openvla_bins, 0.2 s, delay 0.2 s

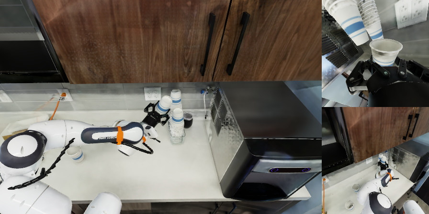R 18 -7 1005, 58 -68 45, -79 -60 11, 75. Camera 1043, -1 -72 -69

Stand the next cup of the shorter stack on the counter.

102 140 151 155 71 166 214
